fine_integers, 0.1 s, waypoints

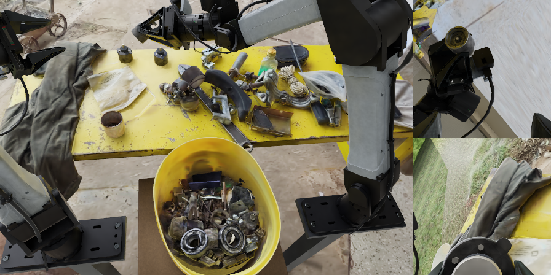R 426 114 147, 31 91 -27, 47 -39 -79, 38. L 348 298 192, 57 -80 -18, 70 36 62, 54. Camera -174 80 567, 56 -13 -82, -13 -99 6
42624,11419,14701,-18746,-2628,-6496,3776,34794,29799,19187,12809,12025,-2029,5376

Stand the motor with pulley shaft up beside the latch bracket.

43029,8231,14820,-20033,-3779,-7016,0,34965,29909,19549,12802,11937,-2080,5396
